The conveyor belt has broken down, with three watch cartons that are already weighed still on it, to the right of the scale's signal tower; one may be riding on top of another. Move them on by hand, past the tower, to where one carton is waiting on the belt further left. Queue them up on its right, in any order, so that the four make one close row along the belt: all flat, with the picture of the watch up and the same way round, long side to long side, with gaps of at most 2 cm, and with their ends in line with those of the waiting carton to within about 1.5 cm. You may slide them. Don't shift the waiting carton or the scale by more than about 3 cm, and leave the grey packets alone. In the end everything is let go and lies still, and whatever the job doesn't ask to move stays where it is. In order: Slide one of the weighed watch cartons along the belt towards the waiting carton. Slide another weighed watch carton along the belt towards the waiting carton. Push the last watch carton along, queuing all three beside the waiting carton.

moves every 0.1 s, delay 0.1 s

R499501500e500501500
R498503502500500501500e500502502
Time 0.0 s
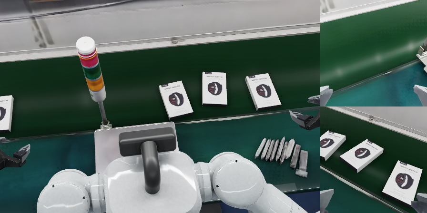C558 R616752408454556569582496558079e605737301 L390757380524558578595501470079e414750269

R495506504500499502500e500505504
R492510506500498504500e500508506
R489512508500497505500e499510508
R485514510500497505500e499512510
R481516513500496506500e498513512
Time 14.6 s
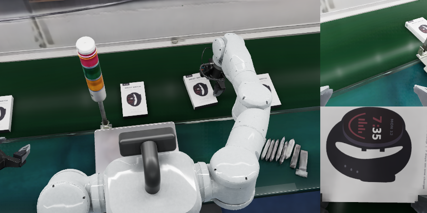C558 R556817473486599501474495596079e570731396 L390757380524558578595501470079e414750269

R483499498500493500500e494494504
R487499499500493499500
R486499499500496501500
R485499497500497501500
R483499496
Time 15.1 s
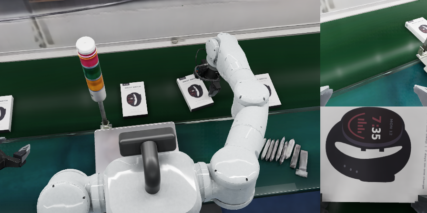C558 R550817472486599500466496594079e569730397 L390757380524558578595501470079e414750269

R486499496499498501500
R488500495499500501500
R487500494500503500500
R485500493500504501500
R488500494500503501500
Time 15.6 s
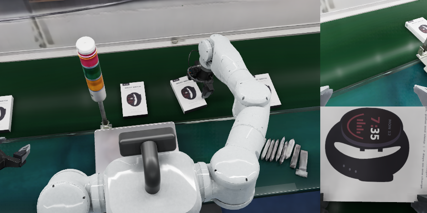C558 R543817469485599500468496594079e571730397 L390757380524558578595501470079e414750269

R488500494499505501500
R486500493499506501500
R486500492500506500500
R488500493500505500500
R487500493500505501500
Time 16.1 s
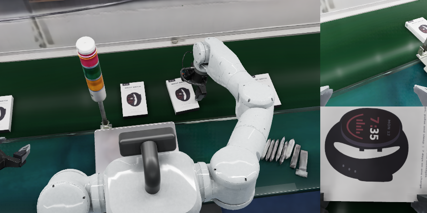C558 R538817466485599501477496597079e573730396 L390757380524558578595501470079e414750269

R486500494500507501500
R485500493500508501500e502497500
R487500494500506501500e501497500
R490500496
R487499498
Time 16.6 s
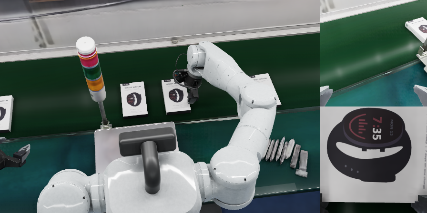C558 R532817463484599503489496599079e575730395 L390757380524558578595501470079e414750269

R484499498
R485499498
R496475500
R506451501
R506462505
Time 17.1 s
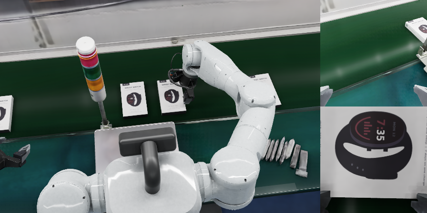C558 R528808462484599501489497599079e575728395 L390757380524558578595501470079e414750269

R502486505
hold
hold
R505500503e500500500
R522502512503500499500e504500498
R546504524506500497500e510500495
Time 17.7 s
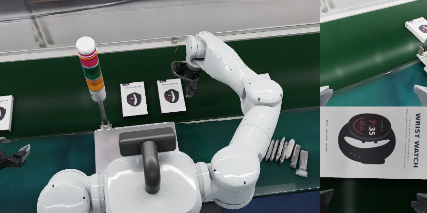C558 R531805465484599504488494599079e578725395 L390757380524558578595501470079e414750269

R572506531508501496500e515501492
R591505531509501495500e519501489
R606504525509500493500e522501487
R613503515508500492500e522501485
R615502503506500492500e522500485
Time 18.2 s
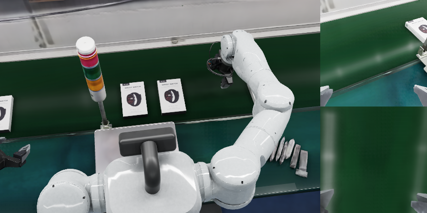C558 R571807478493598519483480597079e585725390 L390757380524558578595501470079e414750269

R611500491504500493500e521499485
R601498482502500493500e519499485
R585497477501501494500e515499487
R563498479500501496500e511499490
R538499485e506500495
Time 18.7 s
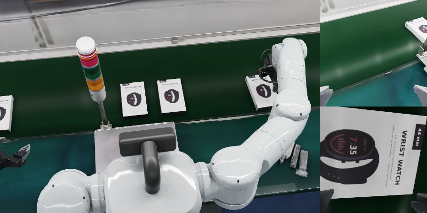C558 R620806472504597524479477595079e594724384 L390757380524558578595501470079e414750269

R515499494e502500498
R503500499
hold
hold
hold
R500506499500500500463
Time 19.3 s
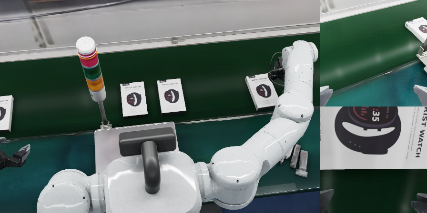C558 R627806469505597523479478595079e595725382 L390757380524558578595501470079e414750269

R499512499500500500463
R498515498499500500477
R497515498499500500495
R497515498
R498516498
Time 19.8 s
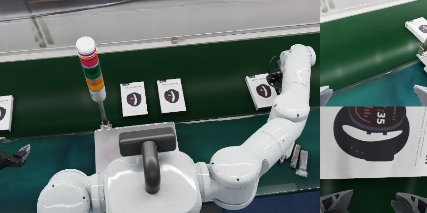C558 R626811469505597524479478595043e593727383 L390757380524558578595501470079e414750269

R498516498
R498513498
R493507497498501501500
R488502496498503502500
R484499498498504503500
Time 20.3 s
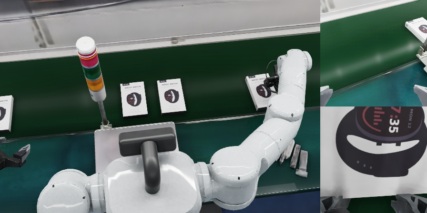C558 R625817468505597522481479596043e592729384 L390757380524558578595501470079e414750269

R483499497498503504500
R483500498498503504500
R483500498498503504500
R483499497498503503500
R486500498498502503500
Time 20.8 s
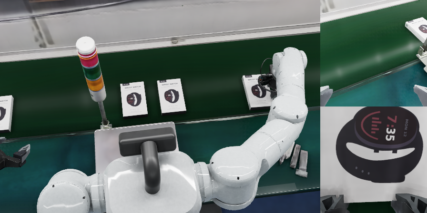C558 R618816466501598518489482598042e593729383 L390757380524558578595501470079e414750269

R486501498498501503500
R484501498498501503500
R480501498498501503500
R482501498498502503500
R483501498498502504500
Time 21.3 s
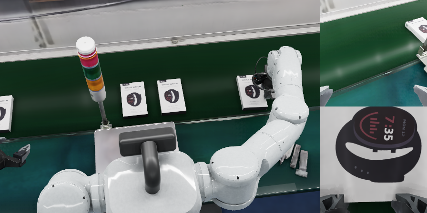C558 R611816465497599515494485599042e594729383 L390757380524558578595501470079e414750269

R488501499498501503500
R487501499
R482501499498501502500
R479501499498501503500
R482500500499501503500
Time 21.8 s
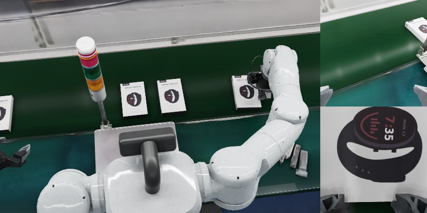C558 R605817464494599512498488599042e593729383 L390757380524558578595501470079e414750269

R480500499499500503500
R487500499
R488500499499500502500
R486501499
R484501499498500502500
